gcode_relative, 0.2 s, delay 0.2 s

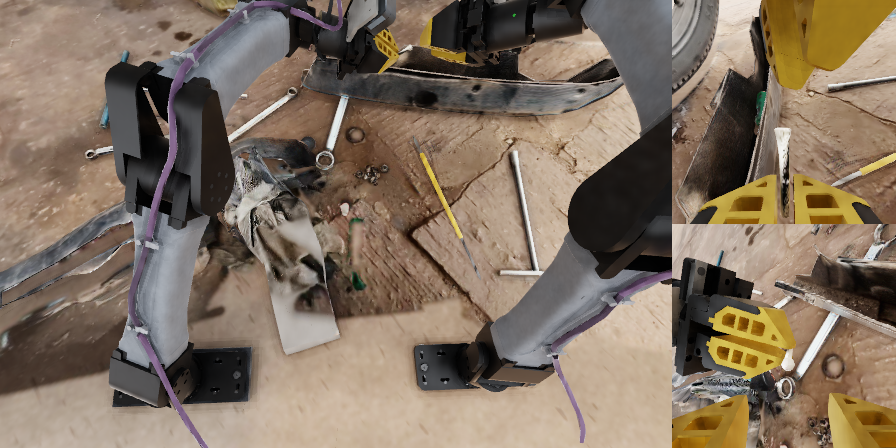R 481 -168 227, 37 73 -57, 33 -68 -66, 37. L 502 -112 190, -2 -95 -30, -98 7 -16, 4. Camera 59 4 584, 33 -3 -94, -3 -100 2

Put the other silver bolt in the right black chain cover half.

T1 G91 G1 X-0.3 Y0.0 Z-0.7 A0.0 B0.1 C0.0 S38.1
T2 G91 G1 X0.3 Y0.2 Z0.3 A0.0 B0.0 C0.0 S0.0
